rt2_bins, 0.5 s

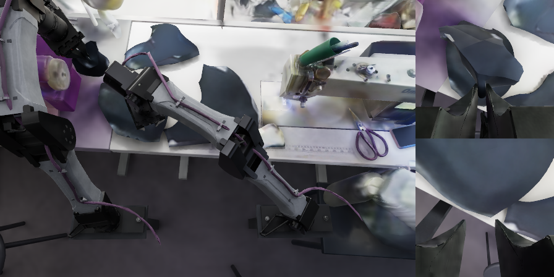R 277 166 92, 21 24 -95, 41 -90 -14, 35. L 424 324 238, 38 4 -92, 56 -80 20, 9. Camera -26 -10 818, 33 -1 -94, -1 -100 0

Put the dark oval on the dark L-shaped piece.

0 126 131 91 125 134 129 153 128 128 128 128 128 128 255
